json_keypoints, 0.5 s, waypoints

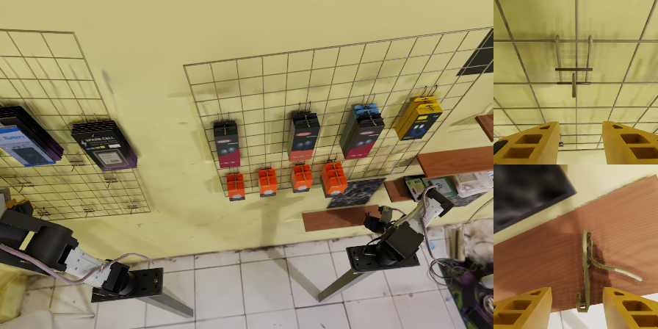R 254 -585 -210, 68 13 -72, -21 -91 -36, 35. L 240 696 354, 91 5 -40, 1 -100 -10, 29. Camera -192 29 1144, 52 -3 -85, -10 -99 -2
{"right": {"points": [172.5, -600.6, -122.8, 259.4, -559.7, -199.9, 248.0, -609.8, -219.6]}, "left": {"points": [130.7, 689.8, 402.0, 240.7, 671.1, 351.4, 240.2, 720.2, 356.3]}}

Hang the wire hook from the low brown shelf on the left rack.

{"right": {"points": [176.2, -602.7, -125.2, 263.2, -563.2, -202.8, 251.4, -613.0, -222.1]}, "left": {"points": [128.3, 688.3, 418.5, 240.2, 671.2, 371.4, 240.0, 720.6, 379.6]}}
